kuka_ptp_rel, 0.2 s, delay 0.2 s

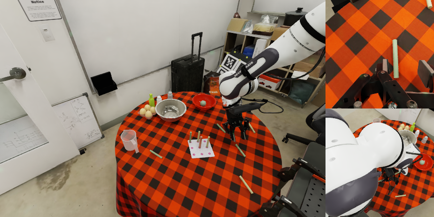R joints -32 48 15 -104 -7 114 18, 443 -123 65, -54 29 -79, 53 85 -4, 50. Camera 304 512 709, 59 -52 -62, -69 -73 -4

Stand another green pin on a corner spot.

PTP_REL {A1 -0.01, A2 1.53, A3 -0.21, A4 1.16, A5 -0.38, A6 -0.10, A7 -0.37}
GRIP(50.4)
